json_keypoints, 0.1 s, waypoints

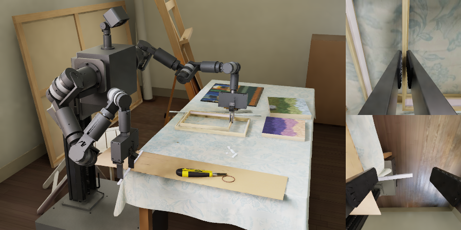R 287 -415 65, -2 1 -100, -2 -100 -1, 86. L 562 358 43, 1 -14 -99, -100 -6 0, 5. Camera 951 -1677 823, -32 88 -34, 94 34 0
{"right": {"points": [289.9, -415.3, 185.3, 287.8, -361.7, 65.6, 286.0, -467.6, 65.1]}, "left": {"points": [561.3, 375.6, 161.3, 549.8, 357.6, 42.5, 575.2, 359.2, 42.6]}}

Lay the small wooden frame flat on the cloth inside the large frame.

{"right": {"points": [289.9, -415.3, 185.2, 287.8, -361.7, 65.5, 286.0, -467.6, 65.0]}, "left": {"points": [561.2, 376.9, 153.7, 552.2, 359.5, 34.8, 572.2, 360.7, 34.8]}}
